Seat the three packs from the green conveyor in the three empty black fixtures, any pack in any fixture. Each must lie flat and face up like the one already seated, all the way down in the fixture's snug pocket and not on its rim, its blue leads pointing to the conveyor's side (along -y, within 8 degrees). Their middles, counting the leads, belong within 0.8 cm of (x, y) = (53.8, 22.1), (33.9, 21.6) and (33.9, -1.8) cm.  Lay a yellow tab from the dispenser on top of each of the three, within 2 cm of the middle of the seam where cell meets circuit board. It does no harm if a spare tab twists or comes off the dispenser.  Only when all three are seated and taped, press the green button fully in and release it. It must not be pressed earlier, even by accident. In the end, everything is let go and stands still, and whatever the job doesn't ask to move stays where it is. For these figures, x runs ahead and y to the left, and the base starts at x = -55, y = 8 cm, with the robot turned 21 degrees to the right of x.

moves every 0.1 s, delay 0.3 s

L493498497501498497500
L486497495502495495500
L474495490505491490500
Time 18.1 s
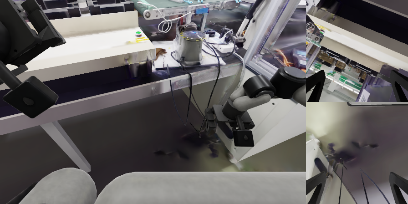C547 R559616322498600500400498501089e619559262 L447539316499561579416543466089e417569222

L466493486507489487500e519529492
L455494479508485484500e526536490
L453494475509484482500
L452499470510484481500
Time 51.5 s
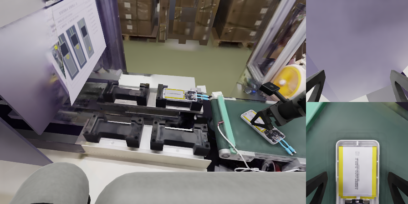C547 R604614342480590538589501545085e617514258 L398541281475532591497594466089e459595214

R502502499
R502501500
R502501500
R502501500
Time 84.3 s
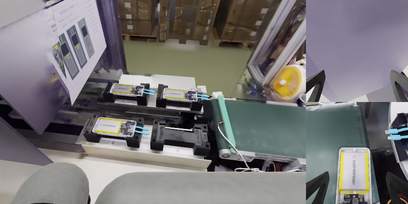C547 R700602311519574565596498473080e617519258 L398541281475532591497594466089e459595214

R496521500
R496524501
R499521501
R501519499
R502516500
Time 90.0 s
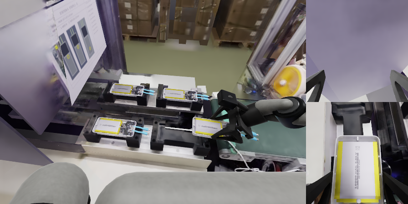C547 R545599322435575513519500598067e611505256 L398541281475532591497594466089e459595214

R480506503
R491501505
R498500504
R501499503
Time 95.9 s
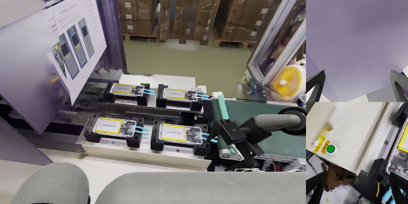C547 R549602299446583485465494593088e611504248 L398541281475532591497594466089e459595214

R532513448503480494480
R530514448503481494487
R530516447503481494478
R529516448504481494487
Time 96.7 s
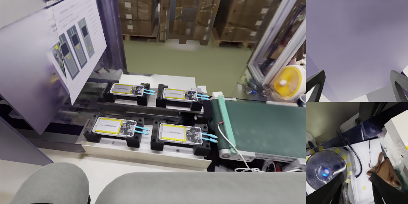C547 R577614256477592469417498556037e606506219 L398541281475532591497594466089e459595214

R508515475500497500500
R508511488e504493513
R503506496e504492514
R499501496
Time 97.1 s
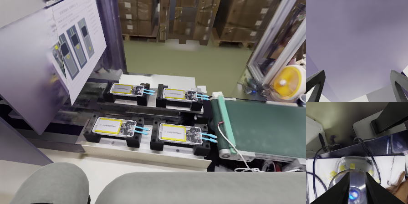C547 R585622238486593467409501540021e603505212 L398541281475532591497594466089e459595214

R496499499
R497499500
R497499501
R497499500
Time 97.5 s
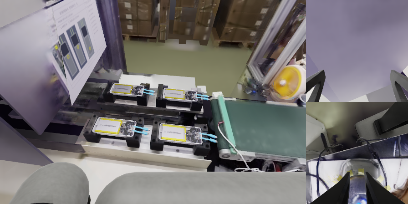C547 R587624236488594468408502540021e603504215 L398541281475532591497594466089e459595214

R498498501
R499499501
R499499501
hold
hold
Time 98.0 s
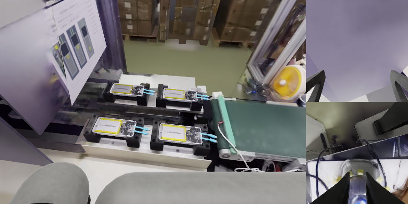C547 R587624236487594467408501540021e604504216 L398541281475532591497594466089e459595214

hold
R498504500
R496509500
R497511499
R499511499
R500510497e510497527
R500509496
R500505496
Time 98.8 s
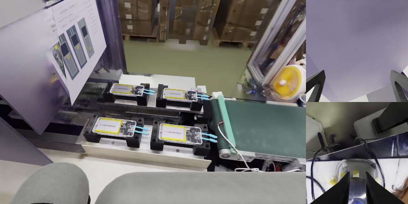C547 R585628237487594469409500541021e607504221 L398541281475532591497594466089e459595214

R500501497
R501500498
R501500498
R502500498
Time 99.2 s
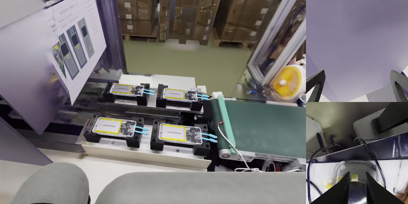C547 R585631237486594468409500541021e609505228 L398541281475532591497594466089e459595214

R502499498
R501499498
hold
hold
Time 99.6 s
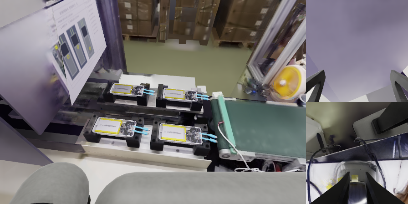C547 R585631237486594468409500541021e609505228 L398541281475532591497594466089e459595214

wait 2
R500502500
R501504499
R500506499
R500506499
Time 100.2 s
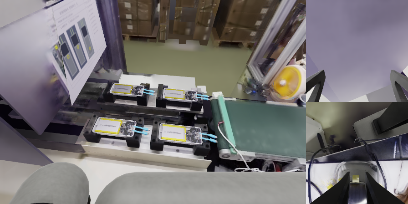C547 R585631237486594468409501540021e609505228 L398541281475532591497594466089e459595214

R499504500
hold
R499499500501501500486
R499499500501501500486
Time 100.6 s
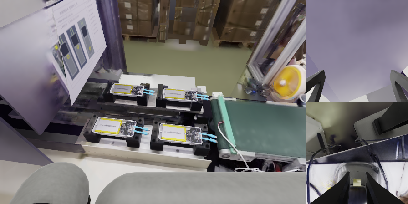C547 R586633236487594468408501540021e610506232 L398541281475532591497594466089e459595214

R499499501501501500493e501498503
R500499502
R498499498
hold
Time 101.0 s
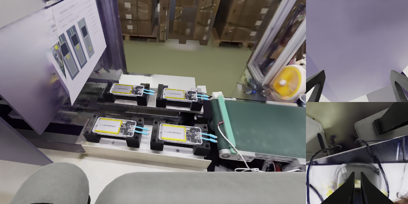C547 R585634236487594468408501540008e611506232 L398541281475532591497594466089e459595214

R501499503
R502499504
R501499503
R500499502
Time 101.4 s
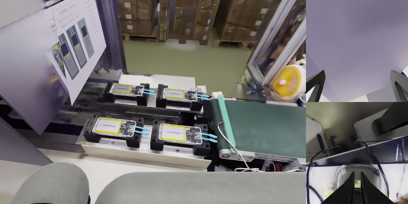C547 R585634235487594468409501541008e611506233 L398541281475532591497594466089e459595214

hold
hold
hold
R498499497
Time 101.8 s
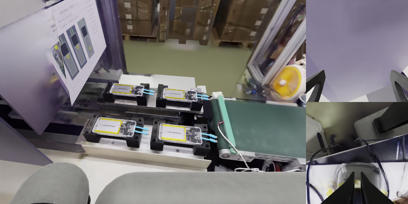C547 R585634236487594468409501540008e611506233 L398541281475532591497594466089e459595214

R496499494
R495497492
R494495490
R493485496e493488491
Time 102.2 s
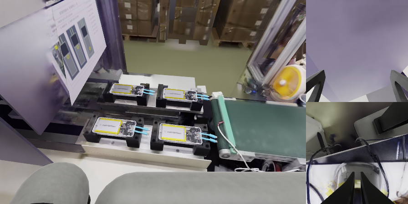C547 R585634236488594469408501540008e610505232 L398541281475532591497594466089e459595214

R498476503e488482485
R497467509498503499500
R494463510496507499500
R489469532498515499500
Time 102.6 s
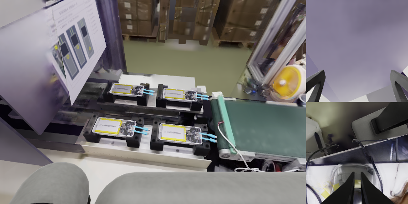C547 R582629238486595472408498540008e608502228 L398541281475532591497594466089e459595214

R485476543499521498500
R480480548499525499500e501500497
R478481549499527499500e503503498
R481482553499526498500
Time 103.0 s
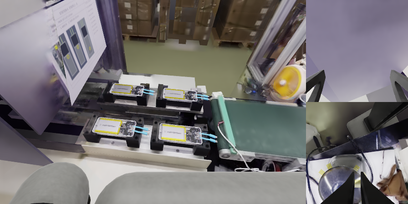C547 R577617247481594471415499553008e603497223 L398541281475532591497594466089e459595214

R477481554499525500500
R475482552499525500500
R473484551499524500500e514513517
R469485551499521500500e518517529
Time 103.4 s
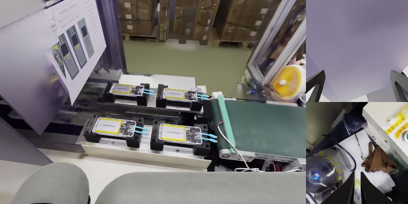C547 R568610268472594480442500581008e605498224 L398541281475532591497594466089e459595214

R467487551499519500500
R463489551500516500500
R458491549500515501500
R455495545499513502500
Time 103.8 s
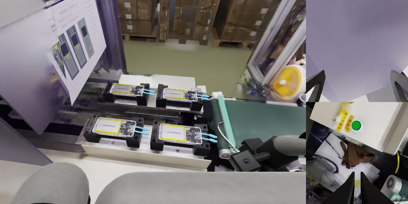C547 R558604290468594491474501597008e610503234 L398541281475532591497594466089e459595214

R454497544499511502500e491516575
R455500543498510501500e481515573
R453498545500508499500
R450496547501508500500
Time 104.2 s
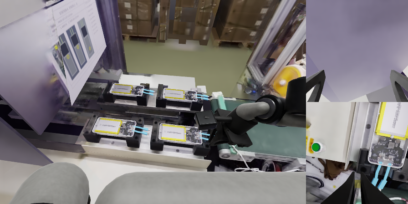C547 R542601311466594500497499600008e614510259 L398541281475532591497594466089e459595214

R451502541498509501500
R452503540498509501500
R450502541499509501500
R450501541498509502500
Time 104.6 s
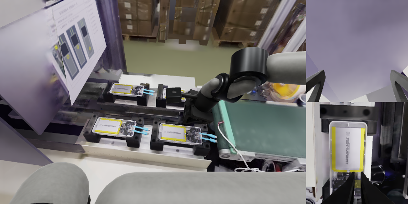C547 R526600330468594506512498599008e605519285 L398541281475532591497594466089e459595214

R450501541498509502500
R451500542499509501500
R449500540499508501500
R448499540499508501500
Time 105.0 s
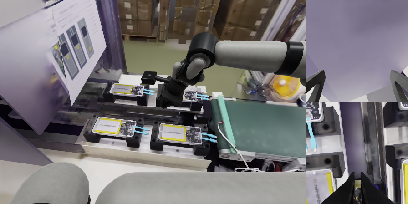C547 R508601349468594510526499597008e589530302 L398541281475532591497594466089e459595214

R449499542499509501500
R453499537499508501500
R456499531498507501500
R465501522499504501500
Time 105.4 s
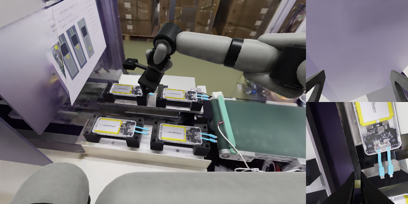C547 R491601367470594515540498592008e567535312 L398541281475532591497594466089e459595214

R471502516500502502500
R481509507
R490513504
R494515500499500501500
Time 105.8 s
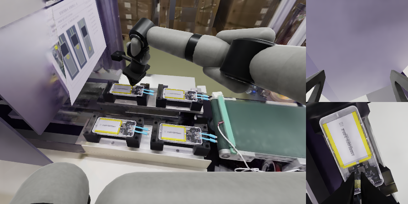C547 R478603380472594517549499587008e544534313 L398541281475532591497594466089e459595214

R498516499
R497509499
R497502500
R498499500500500501514
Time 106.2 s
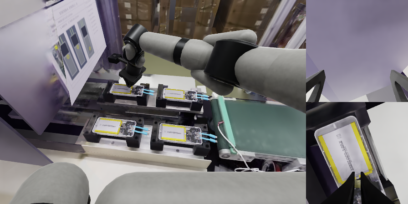C547 R475607382472594517549499587008e537535312 L398541281475532591497594466089e459595214

R499499500500500501514
R499500500500500501510
hold
Re497496499
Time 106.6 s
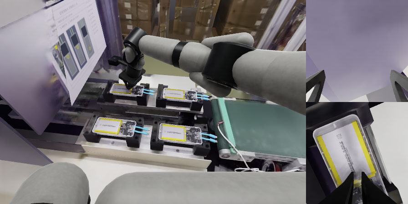C547 R474609381471594517549499587015e536536312 L398541281475532591497594466089e459595214

Re497496499
R502498502
R501498501
hold
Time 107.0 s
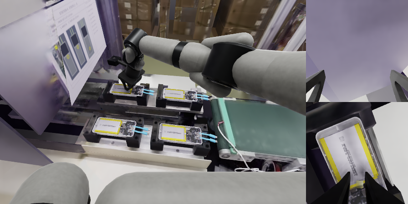C547 R474609381470594517549500587020e536535312 L398541281475532591497594466089e459595214

hold
hold
hold
hold
hold
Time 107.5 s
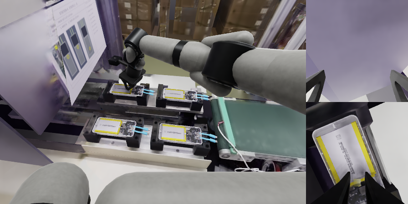C547 R474609382471594517550500587020e536535312 L398541281475532591497594466089e459595214

R501490499
R502481498
R510477492500499499500
R520480487500499498500
R535491477500498498500
R544498471500497498500
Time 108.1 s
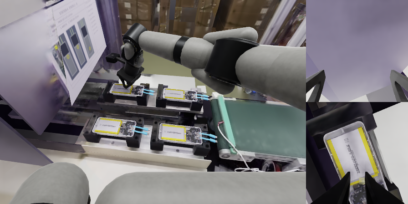C547 R472603379469594516547500588020e542534313 L398541281475532591497594466089e459595214

R552504463499496498500
R556506461499496498500
R555504459499496499500
R553503459499496499500
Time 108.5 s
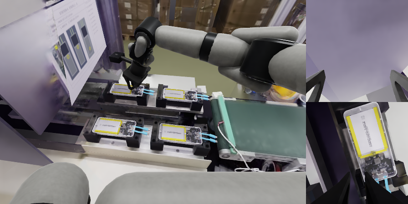C547 R482599369468593515542500591020e558534313 L398541281475532591497594466089e459595214

R551503458500496499500
R550502458500496499500
R550501459500495499500
R550501459500495499500
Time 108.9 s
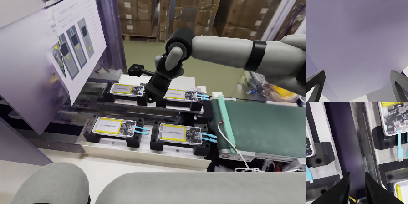C547 R501600351468594512534500594020e582533306 L398541281475532591497594466089e459595214

R550499460501495499500
R549498460500495499500
R549498459500495499500
R549498460501495499500e522459435
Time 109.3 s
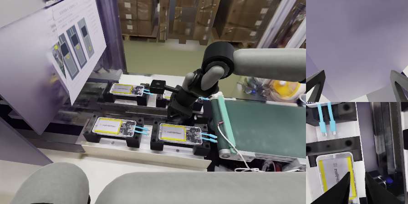C547 R518601333467594508526501597020e600526292 L398541281475532591497594466089e459595214

R549499458501495499500e514459428
R548497460502494499500
R544498460502493499500
R543503454500492499500
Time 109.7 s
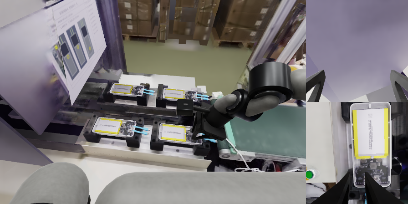C547 R536602314466594504517502598021e611514269 L398541281475532591497594466089e459595214

R540506453500490499500
R538507453501489499500
R534511451501488499500
R535515450501487498500e470505433
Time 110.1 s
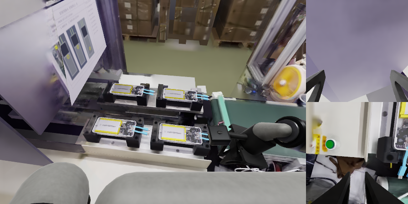C547 R552604295465594500504501600021e611505239 L398541281475532591497594466089e459595214

R531518448500486498500e471505448
R530518449501485498500
R527519448500485498500
R525521443498485499500e488488495
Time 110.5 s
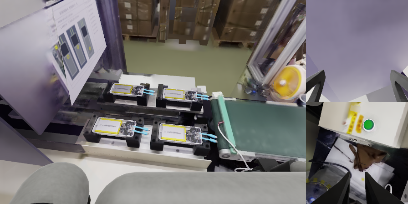C547 R563609274465593494484500599021e602504213 L398541281475532591497594466089e459595214

R521520455500489499500e499486510
R518521462499492499500
R512517474499496500500
R506513483
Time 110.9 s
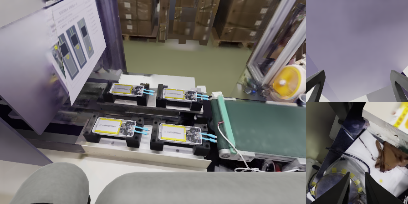C547 R574618252468594487461499592021e595503204 L398541281475532591497594466089e459595214

R504506495e510494518
R503502499e507493516
R503501500
hold
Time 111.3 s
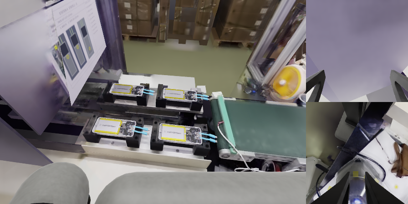C547 R576623244468594485459500591021e597502208 L398541281475532591497594466089e459595214

R502500501
R502500500
R502499500
hold
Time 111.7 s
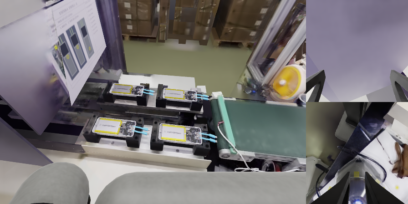C547 R577623244468594485458500591021e599501211 L398541281475532591497594466089e459595214

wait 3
R501505501
R502510500
R502513498
R500513499e518501535
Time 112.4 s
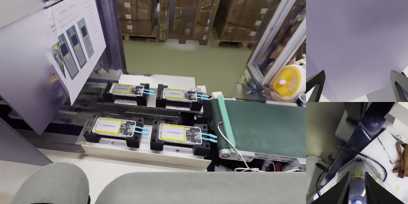C547 R577624244469594485458500591021e600501212 L398541281475532591497594466089e459595214

R499511501e518500537
R498510497
R496505495
R499502497
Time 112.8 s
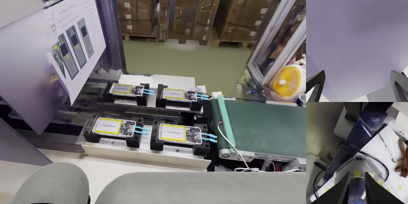C547 R579629245470594487458499591021e605502220 L398541281475532591497594466089e459595214

R500500497
R500500496
R499500497
R499499497
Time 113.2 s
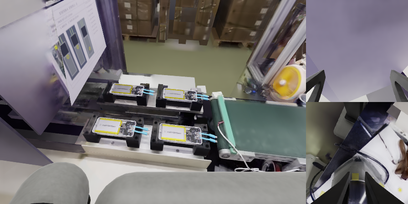C547 R578631245469594486457499590021e608503226 L398541281475532591497594466089e459595214

R500499498
hold
hold
hold
hold
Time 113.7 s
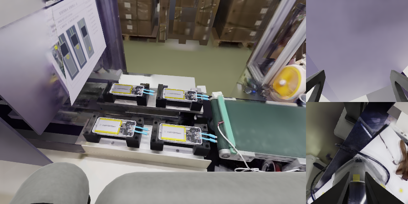C547 R578631245469594486457500590021e608503227 L398541281475532591497594466089e459595214

hold
R499500499
R498502498
R499504499
R500504501
R500504501e507501519
R499505501e507502520
R499503499
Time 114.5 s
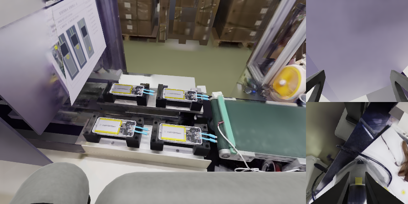C547 R578632244469594485458500591021e609503228 L398541281475532591497594466089e459595214

R498500497
R500499501500499499486
R500499501500499499486
R500499501500499500494
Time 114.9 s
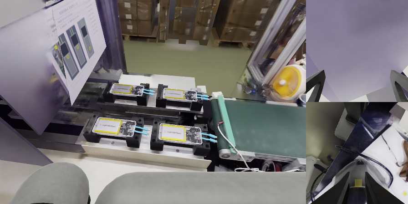C547 R577634244469594485458501591021e610504233 L398541281475532591497594466089e459595214

hold
hold
hold
hold
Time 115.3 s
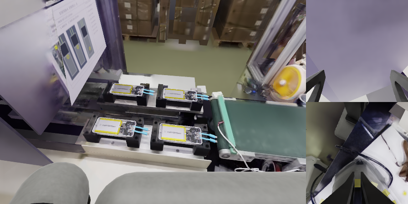C547 R577634244469594485458501591008e610504233 L398541281475532591497594466089e459595214

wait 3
R497499498
R494499497
R492498497
R489496496
R493485501e492486493
R497476506e484477484
R498466515500503499500
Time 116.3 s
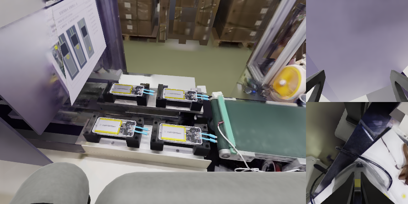C547 R574633243469594484457501590008e609503232 L398541281475532591497594466089e459595214

R494461519500504499500
R490465543503507499500
R487472551502511499500
R483476557501512499500
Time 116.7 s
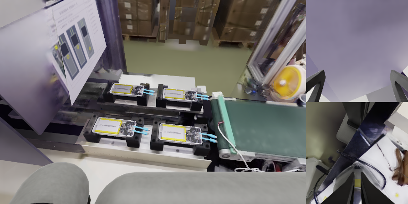C547 R572624246469593483457502590008e605497227 L398541281475532591497594466089e459595214

R481476558501512500500e509511496
R477477558501512500500e516519501
R474477559502511500500
R465478556502509501500
